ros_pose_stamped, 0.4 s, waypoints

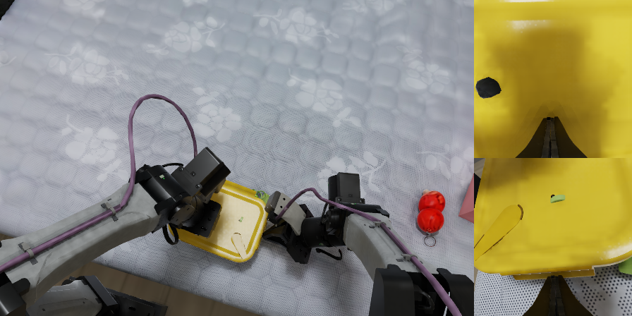R 232 -50 44, -16 75 -64, 93 -10 -35, 0. L 222 94 72, 11 -13 -99, -12 -99 12, 0. Camera 81 -24 806, 37 11 -92, 28 -96 0
right_pose: {position: {x: 0.2324, y: -0.0497, z: 0.0436}, orientation: {x: -0.720, y: -0.549, z: -0.181, w: 0.384}}
right_gripper: {position: 0.0000}
left_pose: {position: {x: 0.2223, y: 0.0935, z: 0.0720}, orientation: {x: 0.995, y: -0.055, z: 0.059, w: 0.062}}
left_gripper: {position: 0.0000}

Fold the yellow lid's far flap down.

right_pose: {position: {x: 0.2682, y: -0.0617, z: 0.0947}, orientation: {x: -0.748, y: -0.530, z: -0.125, w: 0.379}}
left_pose: {position: {x: 0.2185, y: 0.0948, z: 0.0649}, orientation: {x: 0.995, y: -0.056, z: 0.054, w: 0.059}}
